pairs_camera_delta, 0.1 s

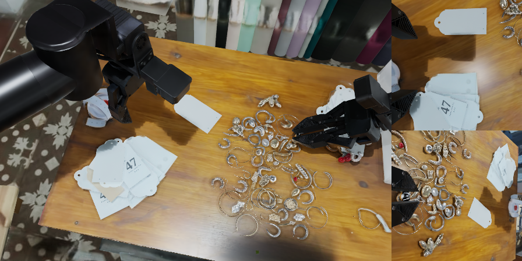R 236 11 811, -73 22 64, 9 -90 42, 15. L -120 -54 774, 0 41 91, -60 73 -33, 78. Camera 786, 0 -41 -91

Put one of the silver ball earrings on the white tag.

R: position x=-33 y=-17 z=-10 rotation rx=-0.1 ry=+0.7 rz=+1.4 grip=-15 | L: position x=+0 y=+0 z=+0 grip=+1
